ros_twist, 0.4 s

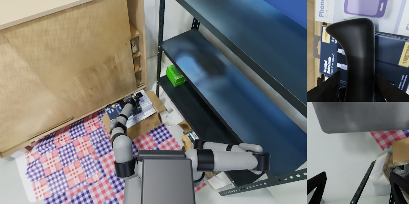R 77 -225 441, -43 -1 -90, 89 -15 -43, 89. L 596 229 298, 39 1 -92, -72 -62 -31, 45. Camera -174 29 1640, 51 1 -86, 3 -100 1

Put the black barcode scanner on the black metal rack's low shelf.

right_twist: {linear: {x: 0.000, y: 0.000, z: 0.000}, angular: {x: 0.00, y: 0.00, z: 0.00}}
right_gripper: {position: 0.089}
left_twist: {linear: {x: -0.008, y: -0.005, z: 0.051}, angular: {x: -0.01, y: 0.01, z: 0.00}}
left_gripper: {position: 0.022}
